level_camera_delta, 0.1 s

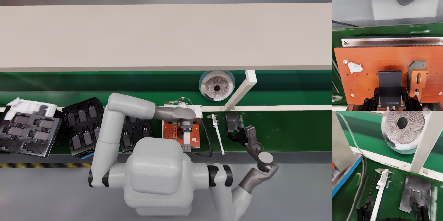R 403 1053 270, -32 57 76, 93 1 38, 70. L 101 1061 266, 0 100 0, -100 0 1, 41. Camera 1206, -1 93 36, 100 1 0

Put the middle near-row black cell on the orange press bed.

L501507501500500500489
